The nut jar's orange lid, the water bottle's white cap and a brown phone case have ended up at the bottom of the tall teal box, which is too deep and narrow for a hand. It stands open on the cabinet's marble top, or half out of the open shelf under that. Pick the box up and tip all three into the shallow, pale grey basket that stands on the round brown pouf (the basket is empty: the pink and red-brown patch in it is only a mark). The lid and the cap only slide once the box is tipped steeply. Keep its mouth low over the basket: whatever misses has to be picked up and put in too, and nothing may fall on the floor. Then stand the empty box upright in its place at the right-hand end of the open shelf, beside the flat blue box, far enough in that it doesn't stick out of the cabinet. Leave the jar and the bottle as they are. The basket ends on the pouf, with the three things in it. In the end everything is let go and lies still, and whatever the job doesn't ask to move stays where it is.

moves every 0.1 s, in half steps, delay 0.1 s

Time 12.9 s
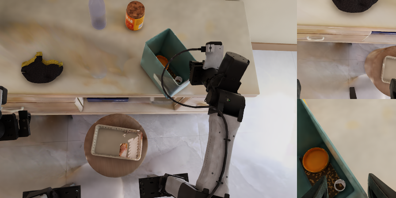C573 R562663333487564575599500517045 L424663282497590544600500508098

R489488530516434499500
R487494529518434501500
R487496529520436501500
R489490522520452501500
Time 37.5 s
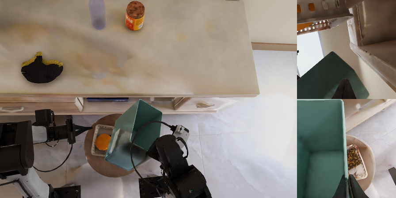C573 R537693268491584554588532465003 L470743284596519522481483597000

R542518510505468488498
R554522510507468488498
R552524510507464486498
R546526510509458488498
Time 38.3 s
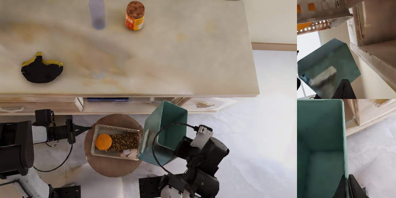C573 R563700271502581559595517473003 L470743284596519522481483597000

R507536514514452499498
R509544516514456501498
R519552517514458499498
R507566518512460501498
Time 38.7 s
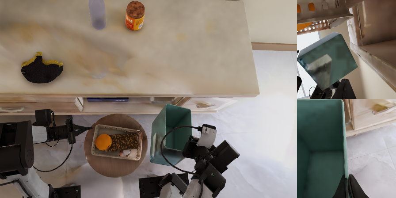C573 R571707273499579561599511487003 L470743284596519522481483597000

R497574522512460503498
R489576526514464505498
R479552517512472511498
R471550523511476513498
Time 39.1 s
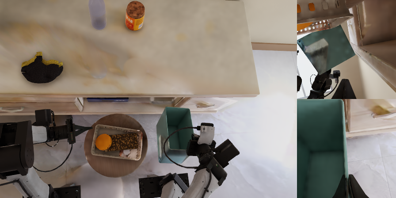C573 R576720277496578562600503501003 L470743284596519522481483597000

R470554537513478513498
R470554539511480515498
R454560540509480520498
R450562548511484523498
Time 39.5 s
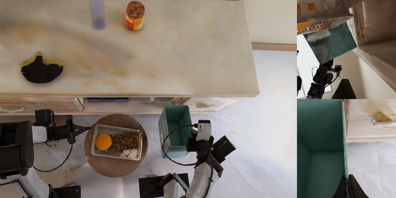C573 R578728283496575566600498508003 L470743284596519522481483597000

R454544538509488522498
R450544536507492526498
R452548544511492525498
R454552554513494523498
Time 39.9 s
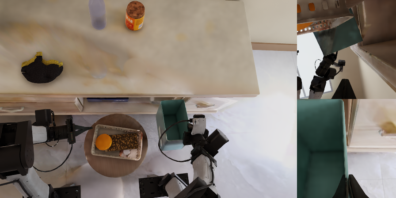C573 R577735292494570571599496512003 L470743284596519522481483597000

R452556546511498525498
R450558536507500524498
R457560532507504522498
R461558528507506520498
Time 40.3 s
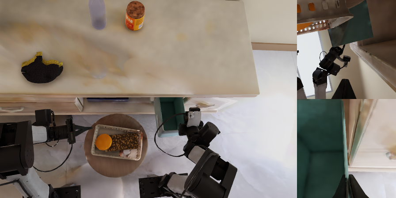C573 R574740303494560580599494512003 L470743284596519522481483597000

R465558526507508518498
R467560525505508516498
R471560523505508514498
R477548513499506514498
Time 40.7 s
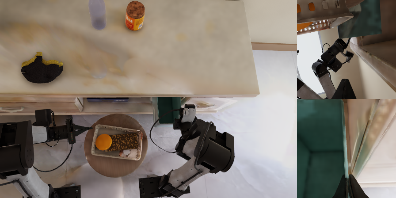C573 R571746310497551586600494507003 L470743284596519522481483597000

R489542516497504512498
R495532520498502508498
R497530526500500504498
R493524518
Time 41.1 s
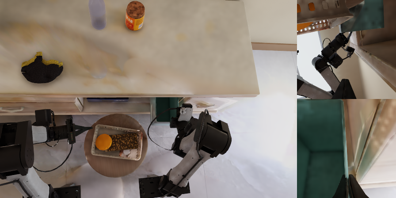C573 R571752313499551586600497503003 L470743284596519522481483597000

R492526510
R490526504
R490526502498496504498
R488526499496496504498
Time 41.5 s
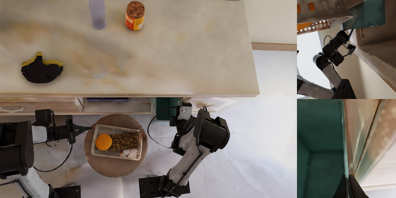C573 R571755314500551586600496502004 L470743284596519522481483597000

R488526501498496504498
R490522504
R490518502498496504498
R488514499498496504498
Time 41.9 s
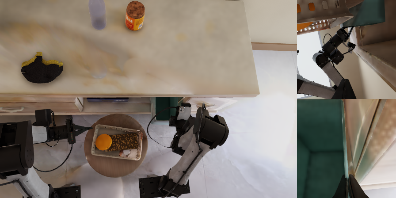C573 R572758314501552586600496502004 L470743284596519522481483597000

R488512499498496504498
R488514499498494504498
R488514497498494504498
R488512497498494504498
